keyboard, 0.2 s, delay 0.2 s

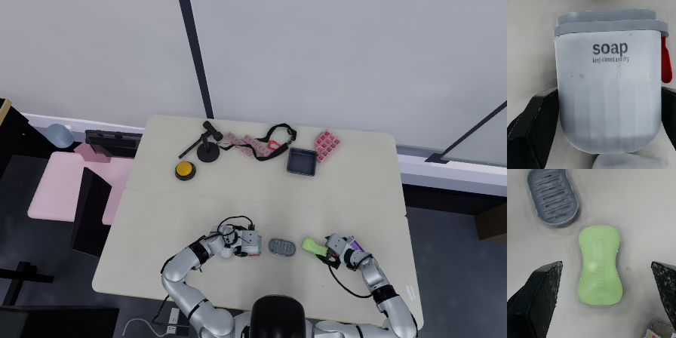R 246 1041 182, -59 71 39, 56 1 83, 67. L -18 1092 201, 49 87 -4, -7 -1 -100, 67. Camera 1116, 0 91 42, 100 0 0

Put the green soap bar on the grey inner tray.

R> x1 L> a1 x35
